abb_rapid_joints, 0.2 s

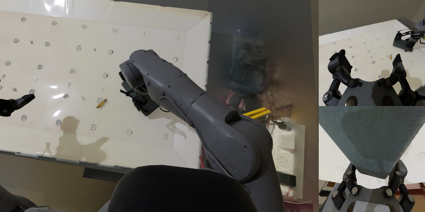R joints -149 111 138 -51 54 13 76, 416 94 122, -7 -5 -100, 67 -74 -1, 99. L joints 92 -55 -154 -121 0 -29 -80, 352 454 334, 89 -35 -27, -36 -93 2, 121. Camera 191 23 879, 27 4 -96, 15 -99 0
T_ROB_R: MoveAbsJ [-148.6,110.6,137.5,-51.5,54.4,12.9,75.7], vmax, fine, tool0;
T_ROB_R: g_MoveTo 98.7;
T_ROB_L: MoveAbsJ [91.8,-54.7,-154.3,-120.6,0.4,-29.2,-80.3], vmax, fine, tool0;
T_ROB_L: g_MoveTo 120.6;

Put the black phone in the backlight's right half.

T_ROB_R: MoveAbsJ [-148.3,110.5,137.5,-51.9,54.3,13.1,75.3], vmax, fine, tool0;
T_ROB_R: g_MoveTo 120.2;
